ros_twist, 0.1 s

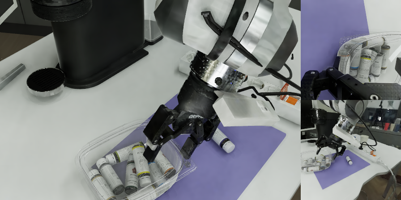R 503 87 74, 14 49 -86, 22 83 51, 89. Camera 237 426 619, 49 -54 -68, -74 -67 0

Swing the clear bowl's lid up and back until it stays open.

twist: {linear: {x: 0.010, y: 0.014, z: 0.065}, angular: {x: 0.06, y: -0.01, z: 0.05}}
gripper: {position: 0.089}
